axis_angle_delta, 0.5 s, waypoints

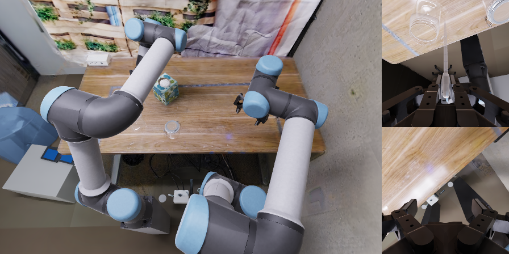R 328 -255 300, -2 1 -100, -68 -73 1, 85. L 493 226 295, -59 32 -74, -47 -88 0, 12. Camera -132 -10 1036, 49 0 -87, -2 -100 -1

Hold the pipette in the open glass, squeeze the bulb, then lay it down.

right position: 0.0 0.0 0.0
left position: -0.2 7.3 -0.2; rotation: 0.46 0.89 0.00 10.7
